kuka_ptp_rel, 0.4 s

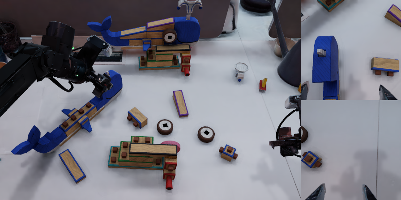R joints -11 74 60 -40 -9 -13, 342 -335 168, 57 6 -82, 11 -99 0, 40. L joints -11 120 111 -42 18 25, 532 144 170, 50 -43 -75, -67 -75 -2, 77. Camera 6 2 707, 64 0 -77, 1 -100 1

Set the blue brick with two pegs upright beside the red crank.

R: GRIP(39.9)
L: PTP_REL {A1 -5.68, A2 0.98, A3 2.06, A4 -3.36, A5 -3.58, A6 -2.24}
L: GRIP(77.8)
